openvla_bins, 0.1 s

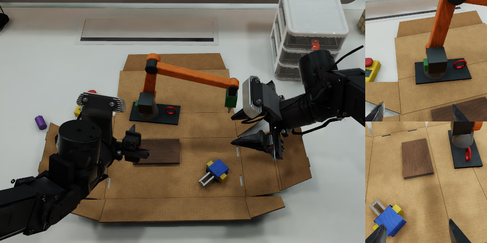R 109 16 727, -82 26 50, 8 -82 57, 57. L -128 10 711, 18 -47 87, 98 17 -11, 63. Camera 698, 0 -58 -82

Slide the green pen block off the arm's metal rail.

139 113 136 128 120 135 164 139 123 142 128 125 123 181
